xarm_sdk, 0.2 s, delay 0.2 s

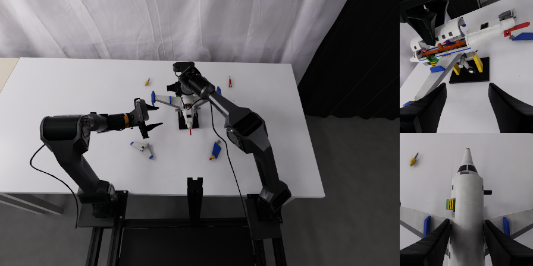R 441 19 167, 48 9 -87, 13 -99 -3, 49. L 334 139 126, 46 -78 -44, -86 -27 -43, 60. Camera -191 -29 918, 49 -1 -87, 2 -100 2
right.set_servo_cartesian([441.3, 19.2, 166.7, -178.0, -29.1, 6.4])
right.set_gripper_position(414)
left.set_servo_cartesian([333.5, 139.5, 125.9, -135.7, -52.5, -110.4])
left.set_gripper_position(513)

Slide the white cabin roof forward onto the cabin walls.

right.set_servo_cartesian([442.8, 20.8, 160.2, -179.2, -30.3, 7.0])
right.set_gripper_position(61)
left.set_servo_cartesian([333.6, 139.5, 125.7, -135.7, -52.5, -110.4])
